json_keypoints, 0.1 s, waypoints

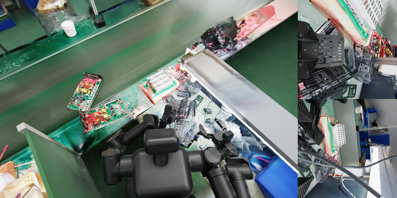R 265 -334 235, 93 27 -26, 27 -96 -4, 108. L 435 -153 73, 70 -35 -63, -46 -89 -2, 35. Camera -132 48 1278, 49 -2 -87, -9 -100 -2
{"right": {"points": [153.9, -366.6, 266.2, 247.9, -272.7, 237.0, 282.3, -395.6, 232.1]}, "left": {"points": [351.7, -110.5, 148.1, 422.6, -177.0, 72.5, 448.0, -128.4, 73.5]}}

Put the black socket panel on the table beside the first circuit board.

{"left": {"points": [360.2, -28.2, 170.1, 446.9, -70.2, 98.0, 453.6, -51.4, 97.9]}}
